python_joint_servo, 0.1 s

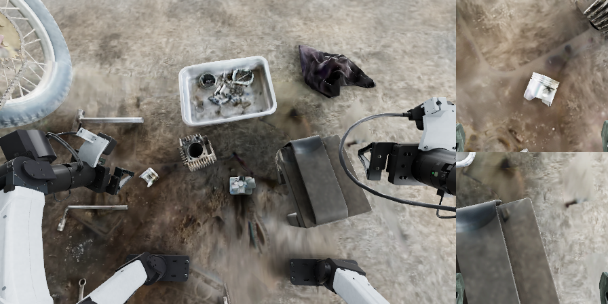R joints -12 77 98 -83 -6 -11, 278 -295 324, 49 1 -87, 0 -100 -1, 98. L joints 30 82 72 -67 21 49, 278 344 185, 35 -20 -91, -38 -92 6, 98. Camera 157 3 726, 30 5 -95, 1 -100 -5
right.servo_j([-0.214, 1.338, 1.718, -1.453, -0.110, -0.186])
right.gripper.move(0.098)
left.servo_j([0.521, 1.434, 1.259, -1.176, 0.362, 0.860])
left.gripper.move(0.098)

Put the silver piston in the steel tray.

left.servo_j([0.630, 1.476, 1.108, -1.080, 0.511, 1.207])
